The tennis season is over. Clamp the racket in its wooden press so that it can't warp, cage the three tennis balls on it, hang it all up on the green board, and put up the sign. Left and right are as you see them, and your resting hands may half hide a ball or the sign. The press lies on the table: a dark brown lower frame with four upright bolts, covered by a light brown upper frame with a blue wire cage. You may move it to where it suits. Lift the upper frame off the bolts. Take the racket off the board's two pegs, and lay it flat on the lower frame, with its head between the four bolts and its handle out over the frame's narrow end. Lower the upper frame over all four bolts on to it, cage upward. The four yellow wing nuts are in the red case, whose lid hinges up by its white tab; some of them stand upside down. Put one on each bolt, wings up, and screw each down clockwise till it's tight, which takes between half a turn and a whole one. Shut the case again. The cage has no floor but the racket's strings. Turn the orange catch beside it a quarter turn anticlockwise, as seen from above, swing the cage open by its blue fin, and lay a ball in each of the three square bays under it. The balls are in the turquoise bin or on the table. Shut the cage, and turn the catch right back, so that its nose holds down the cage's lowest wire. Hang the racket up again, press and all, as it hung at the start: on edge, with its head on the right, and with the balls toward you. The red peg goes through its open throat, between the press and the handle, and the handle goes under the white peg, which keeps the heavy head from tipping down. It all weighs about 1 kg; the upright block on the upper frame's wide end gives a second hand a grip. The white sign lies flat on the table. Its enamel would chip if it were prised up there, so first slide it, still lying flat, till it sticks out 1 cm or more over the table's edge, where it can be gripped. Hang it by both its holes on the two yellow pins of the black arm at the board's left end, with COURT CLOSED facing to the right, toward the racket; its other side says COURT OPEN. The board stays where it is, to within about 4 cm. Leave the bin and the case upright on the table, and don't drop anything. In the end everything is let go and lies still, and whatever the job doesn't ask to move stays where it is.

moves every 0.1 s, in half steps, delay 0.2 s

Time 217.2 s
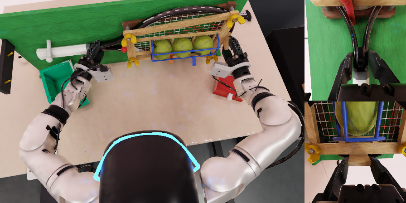C571 R567639350475499597501400499046e574609273 L462638347539499592500600501030e435621263

R502504498
hold
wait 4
R500502500498500502525 L502502500500500500529
R500502500500500502525 L502502500500500500529
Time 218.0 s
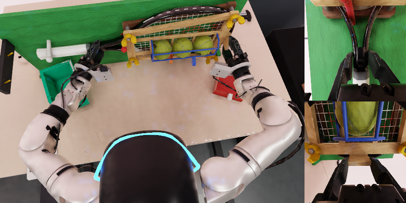C571 R567639350475499597501400499046e574609273 L462638347539499592500600501030e435621263

R500502500500500502521 L498502502500498500523
R496504501 L485502504500494502505
R494504501 L487502504
R498504500 L492502503
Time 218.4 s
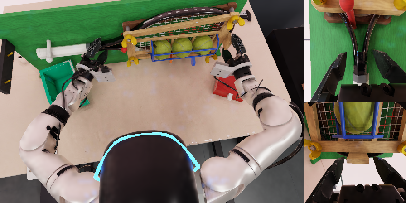C571 R568639350475499597501400499069e575609272 L464638346541499591501600501057e435621263

L494502501
hold
hold
R504498482 L492502481
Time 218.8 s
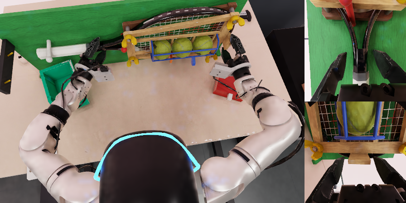C571 R567640350475499597501400500069e575609272 L463638347540499592500600501058e434621263

R509500463 L485502462
R509504447 L482502449
R509510443 L486500448
R512514433 L485498442501500494500
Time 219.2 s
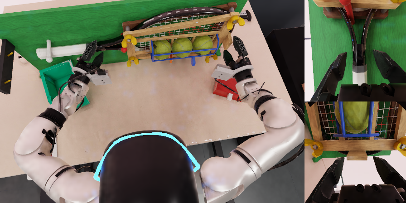C571 R569639345476498597502400498069e577607269 L460639342539500592499600500058e432620259

R518514424 L476496436501498490500
R512514435 L483496445499500490500
R516518436 L483496458498498482500
R525524433 L482498464495496473500
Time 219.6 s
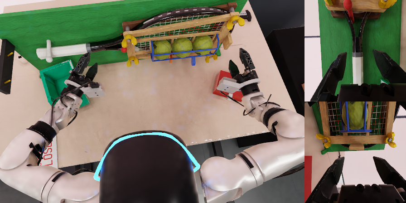C571 R573640333476497597502400498070e580604262 L455638331538499593502600500058e427616250

R524524438 L484500470495494473500
R511516463 L480498469494492467500
R502508482 L476500467493492461500
R501506490 L470502464492490455495
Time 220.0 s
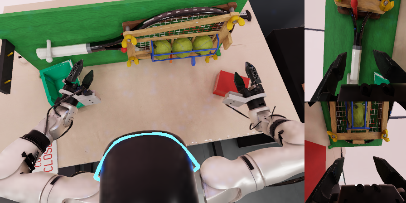C571 R577642325475497597502400498070e581603259 L451638325534496594519598497058e425614245

R503508492 L470500464492490453495
R503508492 L470498464490488452495
R503508492 L468500464490488452500
R503506494 L470500464490488452500
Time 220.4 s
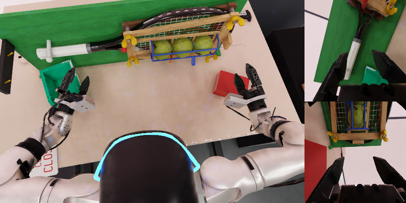C571 R577642324475497597502400498070e581603259 L447639320527494596541591494053e425612242

R500504496 L469504462490488452500
L469506460490488452500
L467508460490490452500
L469508458490490452494
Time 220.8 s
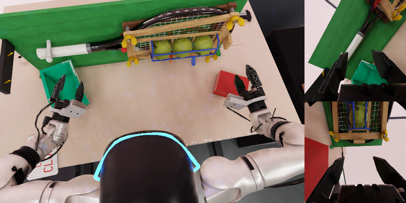C571 R577643324475498597502400499070e582603259 L441638313518492598567574493052e424609238

L467508458490488454494
L465510455490486454500
L468512454492488453500
L468512452492488453500
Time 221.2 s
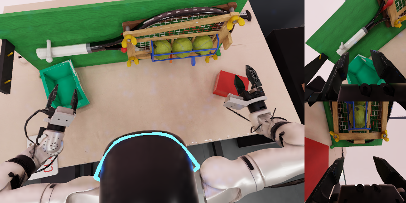C571 R577643324475498597502400499070e582603259 L437639306510493599585553495046e424608235

L466512451494488453500
L464514449494488455500
L466516447494488455500
L467516445494488453500
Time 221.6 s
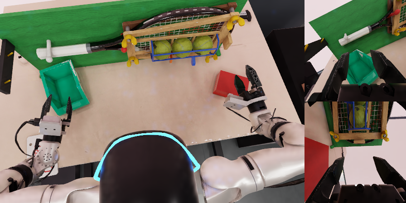C571 R577643324475498597502400499070e582603259 L433640300504493600595530498046e424607234

L469518444496488453500
L467518441496486453500
L469520442496486455500
L467520439496486455494
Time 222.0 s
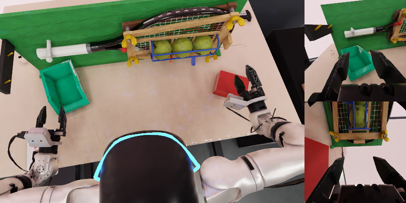C571 R577643324475499597502400499070e582603259 L428641290496494600600499504046e424608230

L470524436496486455494e505510448
L465508443504482456495
L471492460515484458500
L470502452511484457500
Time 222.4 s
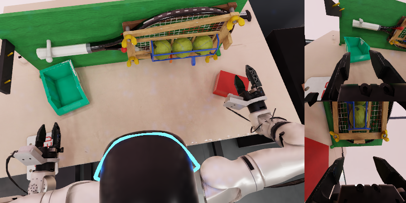C571 R577643324475499597502400499070e582603259 L424646280488500599596475511040e425610223

L471512446506486454500
L478502453509492457500
L483500460509496459500
L484512452503494458500
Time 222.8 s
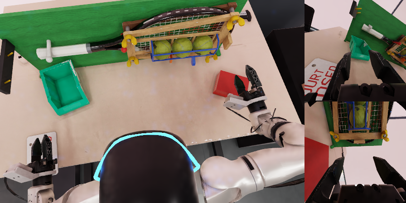C571 R577643324475499597502400499070e582603259 L419647270477498597583448519039e431611208

L485518446500494456500
L483520441500494456495
L483522439500494454495
L484522437498494453500
